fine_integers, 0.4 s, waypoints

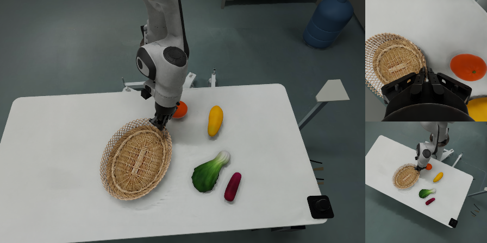R 476 -120 63, 11 -22 -97, -50 83 -24, 6. Camera 905 -168 887, -45 14 -88, 28 96 1
47639,-12032,6341,-8114,29567,-3717,584

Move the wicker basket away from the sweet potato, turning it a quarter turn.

39487,-21452,7062,-15148,25772,-3382,33
